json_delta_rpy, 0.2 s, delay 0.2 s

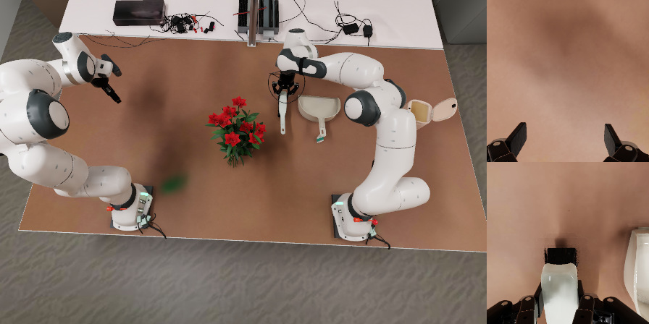R 567 -196 56, -34 1 -94, -2 -100 -1, 40. L 459 633 171, -4 -5 -100, -70 -71 7, 88. Camera -184 -8 1227, 31 1 -95, 5 -100 1

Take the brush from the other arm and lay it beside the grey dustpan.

{"right": {"position": {"x": -0.1, "y": 0.0, "z": -2.6}, "rotation": {"roll": 0.0, "pitch": 0.0, "yaw": 0.1}, "grip": 0.01}, "left": {"position": {"x": -2.2, "y": 25.2, "z": -3.2}, "rotation": {"roll": 0.0, "pitch": -0.3, "yaw": 1.1}, "grip": 1.00}}
